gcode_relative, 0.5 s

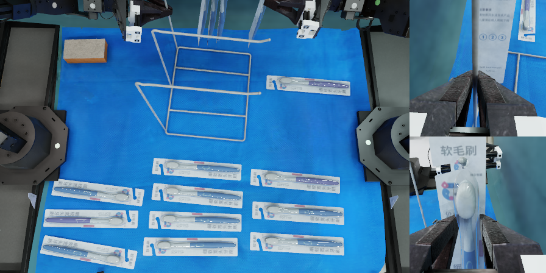R 257 -110 240, 9 100 -2, 100 -9 -2, 18. L 274 104 175, 8 -96 -25, -100 -8 -1, 2. Camera -162 28 768, 24 -1 -97, 0 -100 1

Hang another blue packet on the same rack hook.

T1 G91 G1 X0.6 Y17.2 Z-7.5 A0.0 B0.0 C0.0 S5.4
T2 G91 G1 X0.0 Y0.0 Z0.0 A0.0 B0.0 C0.0 S0.0
